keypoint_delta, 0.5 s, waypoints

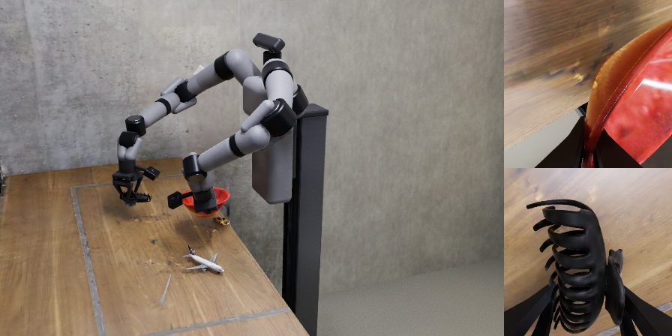R -415 750 1784, 0 100 -1, -27 -1 -96, 50. L -138 742 1645, 10 82 56, -16 -54 83, 6. Base. Camera 836, 0 34 94, 100 0 0

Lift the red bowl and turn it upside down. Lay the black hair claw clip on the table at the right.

R496496501497501494499501505 L497497500499503495497497504 B500500500
